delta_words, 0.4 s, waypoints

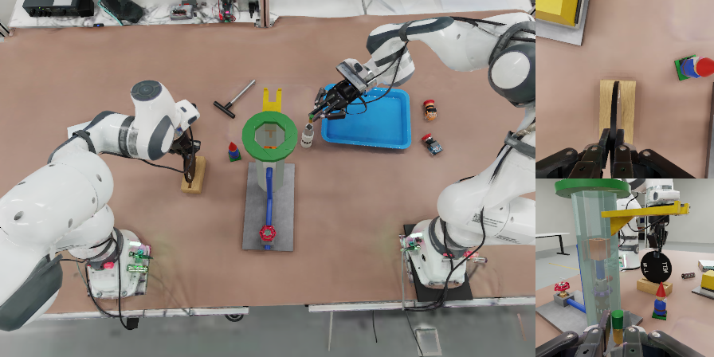R 137 940 592, -81 20 -55, -57 -1 82, 13. L -281 960 461, 0 100 1, 100 0 -4, 6. Camera 1120, -2 93 37, 100 2 0

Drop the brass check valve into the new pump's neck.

R down 6 near 3 tipright 1 close 13 L left 4 down 5 near 10 tipnear 1 cw 1 close 6
